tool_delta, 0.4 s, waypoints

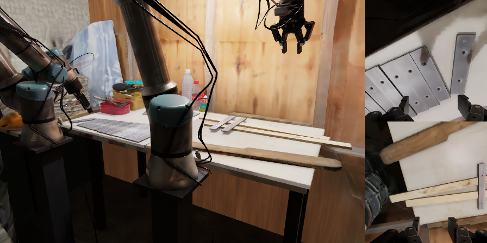R 384 20 942, 23 94 26, -74 0 68, 46. L -469 316 1256, 35 91 24, -55 0 84, 76. Camera 385, 0 29 96, 100 0 0

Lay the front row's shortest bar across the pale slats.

R500500500500500500499 L564553502501500500472
